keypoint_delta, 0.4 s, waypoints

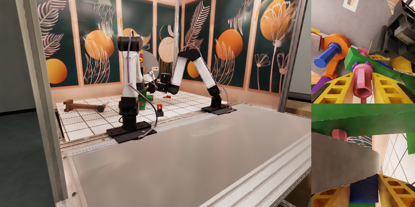R -86 190 1230, -83 -8 55, -10 100 -1, 36. L -100 147 1166, 0 -2 100, 42 91 2, 22. Camera 328, 0 26 96, 100 0 0

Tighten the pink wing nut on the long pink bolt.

R500500500501484499498516500 L500500500512524501489476499
